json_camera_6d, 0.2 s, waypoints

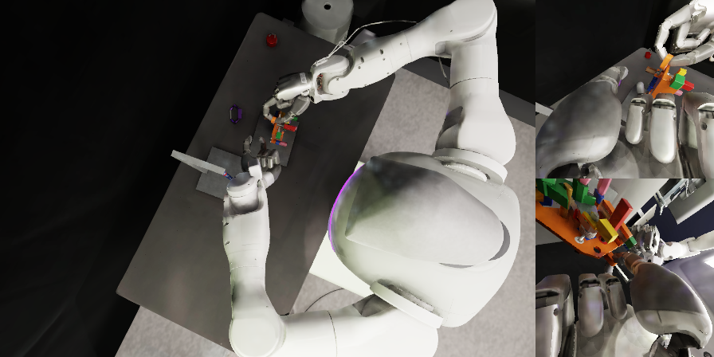R 17 -178 889, -46 73 52, 84 54 -2, 7, tips -46 -80 194, -45 -92 194, -29 -70 100, -9 -76 95, 8 -85 85. L -37 -122 902, -13 -98 14, 76 -1 64, 30, tips -47 77 194, -44 115 194, -23 78 97, -4 79 90, 17 85 83. Camera 1089, 0 -9 -100
{"right": {"position": [0.017, -0.178, 0.889], "rotation": [0.298, -0.421, 0.857, 0.838, 0.545, -0.023], "gripper": 0.007, "thumb": [-0.046, -0.080, 0.194], "index": [-0.045, -0.092, 0.194], "middle": [-0.029, -0.070, 0.100], "ring": [-0.009, -0.076, 0.095], "little": [0.008, -0.085, 0.085]}, "left": {"position": [-0.037, -0.122, 0.902], "rotation": [0.632, -0.193, -0.751, 0.764, -0.006, 0.645], "gripper": 0.030, "thumb": [-0.047, 0.077, 0.194], "index": [-0.044, 0.115, 0.194], "middle": [-0.023, 0.078, 0.097], "ring": [-0.004, 0.079, 0.090], "little": [0.017, 0.085, 0.083]}}

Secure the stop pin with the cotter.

{"right": {"position": [0.017, -0.178, 0.891], "rotation": [0.297, -0.422, 0.857, 0.839, 0.544, -0.023], "gripper": 0.000, "thumb": [-0.046, -0.080, 0.193], "index": [-0.045, -0.092, 0.194], "middle": [-0.029, -0.070, 0.100], "ring": [-0.009, -0.076, 0.095], "little": [0.008, -0.085, 0.085]}, "left": {"position": [-0.037, -0.122, 0.902], "rotation": [0.633, -0.192, -0.750, 0.764, -0.005, 0.646], "gripper": 0.032, "thumb": [-0.046, 0.078, 0.194], "index": [-0.044, 0.114, 0.194], "middle": [-0.023, 0.078, 0.097], "ring": [-0.004, 0.079, 0.090], "little": [0.017, 0.085, 0.083]}}
